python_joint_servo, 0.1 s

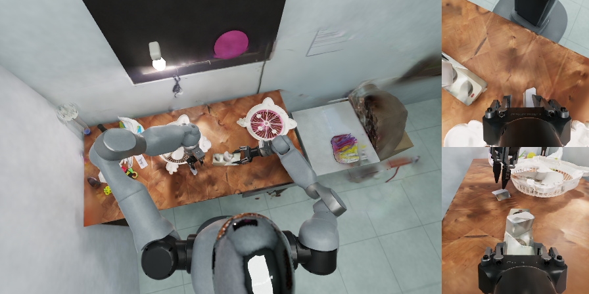R joints -40 60 -11 73 6 -3 -66, 450 -21 26, -1 82 -57, 100 1 0, 54. L joints 142 59 -66 -94 -21 -7 51, 393 173 70, -20 -4 -98, -58 81 8, 42. Camera 48 44 1239, 36 0 -93, -4 -100 -2
right.servo_j([-0.700, 1.053, -0.195, 1.275, 0.109, -0.054, -1.153])
right.gripper.move(0.054)
left.servo_j([2.485, 1.031, -1.156, -1.642, -0.375, -0.126, 0.893])
left.gripper.move(0.042)

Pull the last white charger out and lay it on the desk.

right.gripper.move(0.013)
left.servo_j([2.515, 1.160, -1.245, -1.467, -0.518, -0.200, 1.021])
